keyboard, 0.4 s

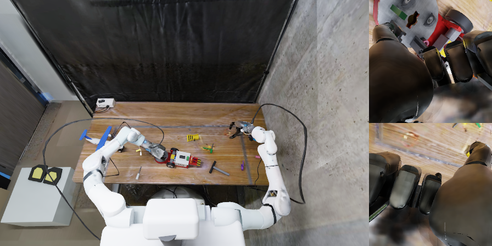R 338 1125 665, -34 94 -5, -15 -10 -98, 66, tips -35 -124 241, -33 -202 243, -7 -144 142, 13 -146 138, 32 -150 128. L -155 1315 578, 5 97 26, 98 0 -21, 53, tips -38 138 234, -39 204 235, -12 152 144, 5 158 133, 24 162 123. Camera 1373, 2 83 55, 100 -2 0

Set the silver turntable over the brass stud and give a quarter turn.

R> z2 L> f7 x43
